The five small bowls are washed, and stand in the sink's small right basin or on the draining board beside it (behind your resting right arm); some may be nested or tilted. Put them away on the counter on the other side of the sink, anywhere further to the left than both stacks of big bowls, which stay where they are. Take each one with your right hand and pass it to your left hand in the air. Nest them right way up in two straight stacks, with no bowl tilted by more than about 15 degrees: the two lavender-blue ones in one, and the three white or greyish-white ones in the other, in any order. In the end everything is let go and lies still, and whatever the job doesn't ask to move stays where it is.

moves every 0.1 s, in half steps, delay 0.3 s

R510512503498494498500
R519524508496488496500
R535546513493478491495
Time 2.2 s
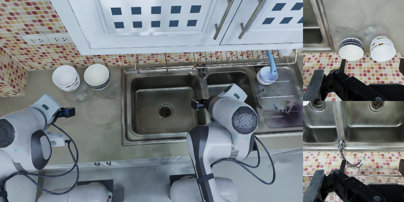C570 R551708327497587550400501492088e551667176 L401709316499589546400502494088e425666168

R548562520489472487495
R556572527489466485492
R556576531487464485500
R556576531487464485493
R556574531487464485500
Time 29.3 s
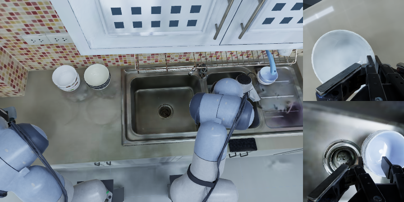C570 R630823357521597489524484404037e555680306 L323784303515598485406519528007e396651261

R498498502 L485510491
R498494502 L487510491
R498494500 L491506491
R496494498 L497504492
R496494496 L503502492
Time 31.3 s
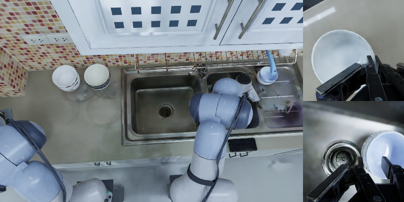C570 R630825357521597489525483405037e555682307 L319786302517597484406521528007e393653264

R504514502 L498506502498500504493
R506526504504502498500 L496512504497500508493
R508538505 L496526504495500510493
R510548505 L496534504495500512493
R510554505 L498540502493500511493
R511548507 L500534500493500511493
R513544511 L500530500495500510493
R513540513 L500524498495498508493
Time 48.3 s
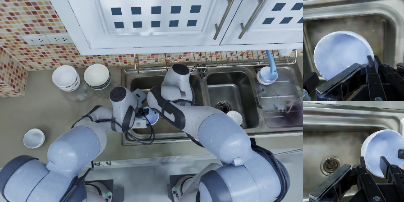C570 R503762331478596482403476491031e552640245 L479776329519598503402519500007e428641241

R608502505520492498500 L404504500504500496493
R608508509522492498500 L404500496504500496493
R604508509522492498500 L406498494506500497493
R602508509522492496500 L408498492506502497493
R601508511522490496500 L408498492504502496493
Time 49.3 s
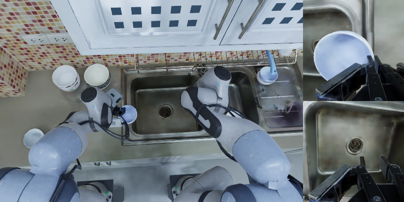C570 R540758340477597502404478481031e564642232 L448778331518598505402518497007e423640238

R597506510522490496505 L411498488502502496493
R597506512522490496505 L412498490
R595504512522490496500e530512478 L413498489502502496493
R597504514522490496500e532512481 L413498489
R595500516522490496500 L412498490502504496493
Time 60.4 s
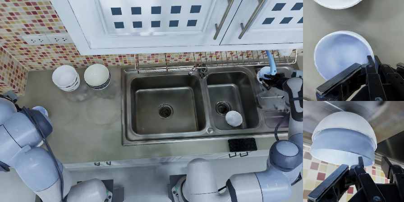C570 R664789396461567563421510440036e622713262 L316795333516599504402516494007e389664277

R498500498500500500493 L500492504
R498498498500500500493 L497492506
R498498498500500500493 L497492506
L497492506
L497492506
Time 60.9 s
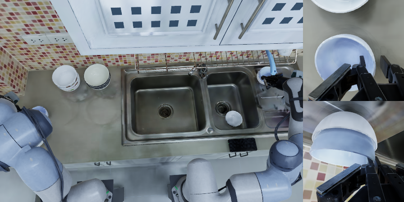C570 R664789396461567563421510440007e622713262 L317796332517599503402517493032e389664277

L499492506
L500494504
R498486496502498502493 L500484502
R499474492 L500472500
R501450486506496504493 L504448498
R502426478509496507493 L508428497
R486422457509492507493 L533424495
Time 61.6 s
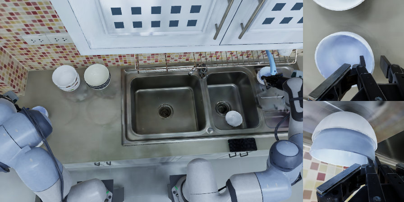C570 R664789396461567563421510440007e622713262 L316794333516599504401516494032e390663276

R465428439507490507493 L555428493
R450440429506488504493 L573442490
R432454424504484504493 L590460486
R420464423504482504493 L598470484500498496500
R414472426504480504493 L598478482
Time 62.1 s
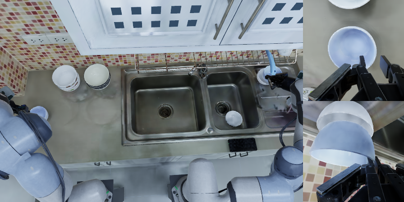C570 R664779391458564565422511438007e623709255 L319782334515599504401516494032e393658271

R410478430506480504493 L598484484500498498500
R407482432506480504493 L596486486
R409484434506480504493 L593488488502498500500
R409486434506478504493 L595490490
R409488434506478504493 L595490490502498498500
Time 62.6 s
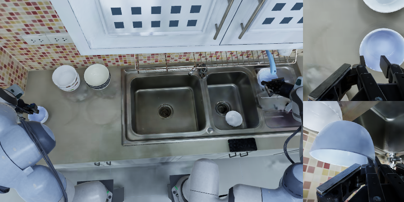C570 R652774379451562561430513430007e624702241 L336776333518598503402518494032e400650262

R411490436504478502493e492490433 L595490492
R411490438504478502493 L595490492
R411494438504478500493 L595490494
R413496440504478500493 L595490494
R411498442504478500493 L595488494
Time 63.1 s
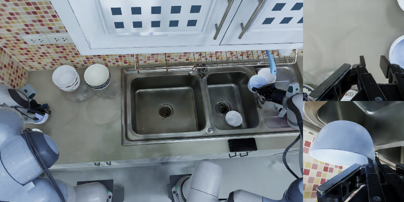C570 R636773368441559556440515421007e623699229 L353774331520598501402520494032e406646254

R411500442502478500493 L595488494504498500500
R412500444502478498493 L593488494
R410500448502476498493 L593488494
R410500450500476498493 L593490494504498500500
R412502452500476498493 L593490494
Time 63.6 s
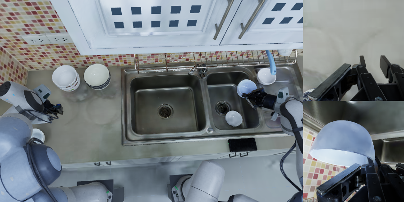C570 R619772359433556548452517414007e622698221 L371773331520598501402520494032e410643246

R412502452500474496493e492496475 L593490494504498500500
R412502452498474496493 L591488494
R412502454498476496493 L589488496504496500500
R411500456500476498493 L589488496
R411502456500476498493 L591488496504496498500
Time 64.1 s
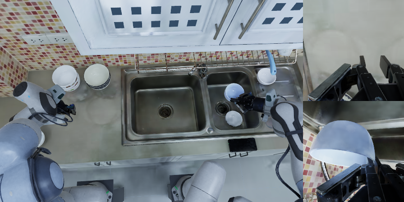C570 R602772351426556538467519408007e621698217 L388772330522598500403522494032e413641239

R413502456500476498493 L591488496
R413504456498474496493 L593488496
R413502456498474496493 L595488498504496498500
R413504456498474496493e498500496 L595488498504496496500
R413504458498474496493e500500498 L596488500504496496500
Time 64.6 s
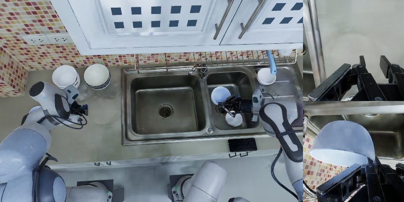C570 R585772345421556526482520404007e620697215 L405771329522598500403522494032e415640234

R413504460498476496493 L596488500506496495500
R413502464500476498493 L596490500506494495500
R413502466500476498493 L597490498504494494500
R411504466500474498493 L598488498504494494500
R412504468500474498493 L596488500504494494500
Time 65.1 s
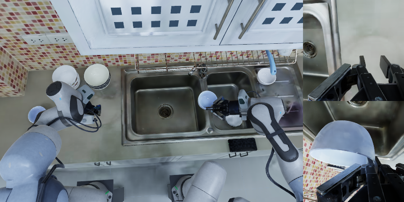C570 R567772338419557513499521402007e620696216 L422770329522598499402522495032e418640231

R412504468500474498493 L596488500504494494500
R412504468498474498493 L596488500504494494500
R412504468498474498493 L595488498504494494500
R412504468500474496493 L597488498504496494500
R412504468500474496493 L598488500504496494500
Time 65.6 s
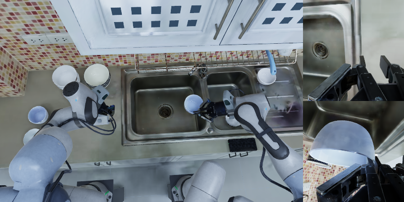C570 R550772332418557500515522404007e621696219 L440769328523597499403523495032e420640230

R414504471500474496493e510510545 L596488502503494494500
R414504473500476496493e510512551 L598488504503494494500
R412504474498476498493 L600488507503494492500
R410500476498478498493 L600488509503494492500
R414500479498480498493 L595492510501496494500
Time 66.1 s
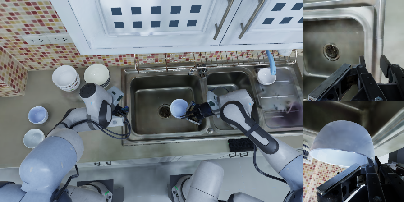C570 R533773325420558486533522408007e622696227 L457768326523597499403523495032e422640229

R423500483498484498493 L585496511501496494500
R435500486498488498493 L577500515501496494500
R447500491498492500493 L567506518499494494500
R456498494498496500493 L557510517499494494500
R464498497498498500493 L551512518499494494500
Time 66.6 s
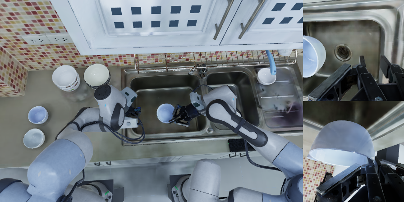C570 R518773319424559473548523416007e622696238 L472765325524597501403524496032e423640229

R470498499496500500493 L545512518499494494500
R474498500496500498493 L543510518499496494500
R474498502 L541510516499496494500
R474498502496500498493 L541508516499496494500
R472498502 L541508516499494494500
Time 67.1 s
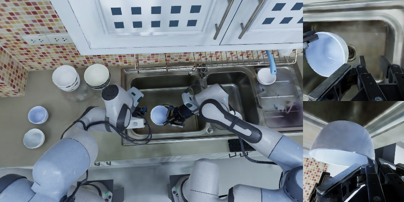C570 R511773317426560468554523419007e622696243 L479764325525597501403525495032e425640230

R478500502 L537510515499494494500
R484500505 L531510515499494494500
R488500505 L527512516498496496500
R492498505 L523510516498496496500
R492498505 L523510516498496496500
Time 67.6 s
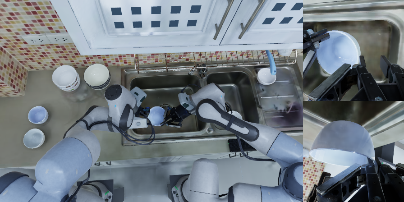C570 R508773316428560466556523421007e622696246 L482764325525597501403525495032e425640231

R492498505 L521510516498496496500
R492498503 L519510514498496496500
R494496501 L513510509
R496496502 L507506507
hold
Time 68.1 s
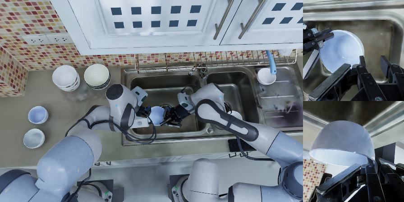C570 R507774316428561466555521419007e622696247 L484764326526597501404526494032e426640233

L498496500
L496494498
L494494497
R504502500 L494496496
R504502500 L494496496
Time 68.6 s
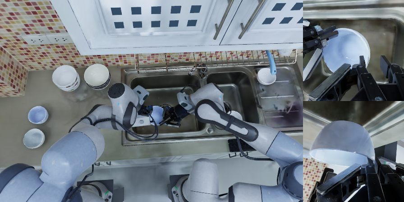C570 R506773316427560467554521419007e622697247 L486766327527596500404527493032e427640236

R504502500 L494496496
R504502500 L494496496
R504502500 L494496496
R504502500 L494496496
R504502500 L496496496
L496496496
L497496494
L497498494
L498500496
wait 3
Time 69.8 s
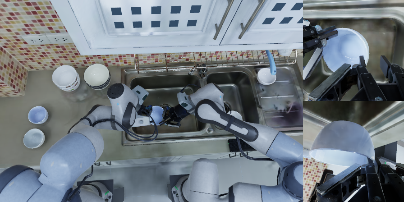C570 R506773317427560467554521419007e622697247 L485765327527596501404527493032e427640235

hold
L502504500502502504500
R500500498 L506506501503502508500
L510512503507504513500
L509518507508504519500
L511534511509502517500
L515548515507500515500
L517558517503498508500
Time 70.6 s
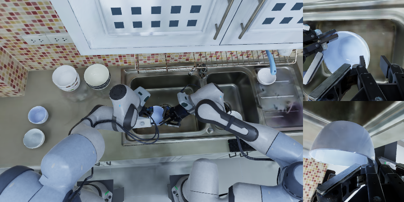C570 R506773316427560467554521419007e622697247 L486766326524597502403524496032e427640235

L516564519501498506500
L514556519
L512546519
L510532519500498504469
L511520517500498502469
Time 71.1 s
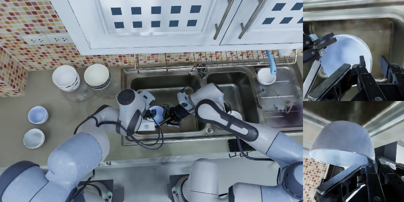C570 R506773316427560467554521419007e622697247 L488771326519598505402519497032e429641237

L510516519502498502469
L504516518502498502486
L502516518502500502488
L502516518500500502489
L503516514500500502489
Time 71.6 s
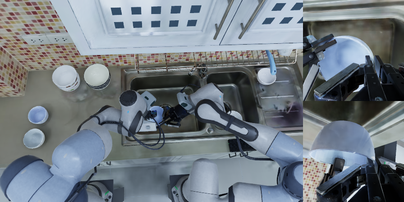C570 R506773316427560466555521419007e622697247 L489773326518598505402518497012e430641240

L501516512
R496498496 L499514510
R497498494 L497512510
R497498494 L497512508
R495498494500498502525 L497512508
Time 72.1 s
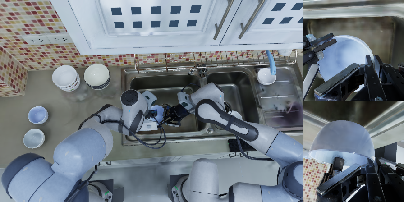C570 R507773317427560467554521419007e622697247 L490774327518598505402518496011e430641241

R495498494500498502525 L497510508
R495498494500498502525 L497510508
R496496502502500502513 L500508504500502500494
R497496506 L504502504500502500494
R499496506 L506494504500502500494
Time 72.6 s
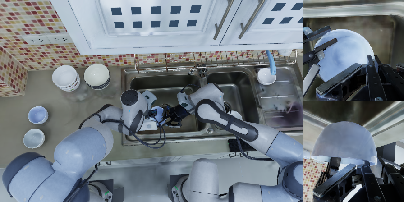C570 R506773316428560466556521420025e622697247 L489775327517598505402518496006e431642242

R499498506 L504492502
R499498506 L504492500
R499498506 L502496496
R500498504 L501498494
R500498504 L499498494
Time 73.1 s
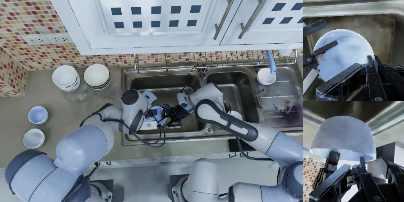C570 R506773316428560466556522420032e622697247 L489776328517598505402517497006e431642244

R506484504 L501506494
R511470507 L500514496
R527448510 L500520498
R539432511 L500528498
R563440517498504500500 L480524500
